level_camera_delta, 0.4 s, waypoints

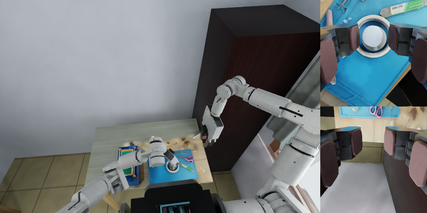R 259 950 550, -2 100 2, -10 -2 99, 43. L 55 1150 511, 22 96 19, 67 -1 -74, 55. Camera 1257, -2 74 68, 100 3 0

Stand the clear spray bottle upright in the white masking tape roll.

R500500500500500500499 L500485500500500500499
